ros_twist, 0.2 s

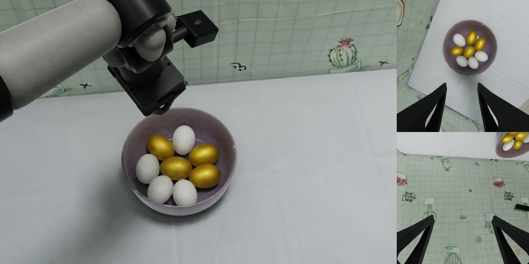R 279 -248 400, 80 3 -60, -1 100 3, 89. L 455 62 273, 17 -11 -98, -89 -43 -11, 47. Camera 23 81 848, 53 -10 -84, -19 -98 0

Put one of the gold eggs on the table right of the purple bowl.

right_twist: {linear: {x: 0.000, y: 0.000, z: 0.000}, angular: {x: 0.00, y: 0.00, z: 0.00}}
right_gripper: {position: 0.089}
left_twist: {linear: {x: 0.078, y: -0.145, z: -0.231}, angular: {x: 0.03, y: 0.22, z: -0.87}}
left_gripper: {position: 0.048}
